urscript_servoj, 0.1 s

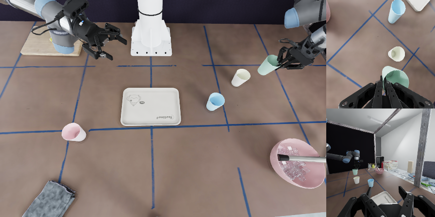R joints 21 -80 106 3 76 17, 390 -112 306, 51 84 -18, 85 -52 0, 87. L joints -66 -75 -112 -104 -139 19, 365 628 167, -11 -9 -99, -77 -62 14, 7. Camera 807 3 704, -40 7 -91, 6 100 5
servoj([0.3706, -1.4013, 1.8553, 0.0474, 1.3317, 0.2911]) # right
rq_move(2) # right
servoj([-1.1490, -1.3115, -1.9584, -1.8123, -2.4181, 0.3235]) # left
rq_move(236) # left

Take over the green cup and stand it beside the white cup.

rq_move(1) # right
servoj([-1.0605, -1.3436, -1.8195, -2.0105, -2.3703, 0.2015]) # left
rq_move(254) # left
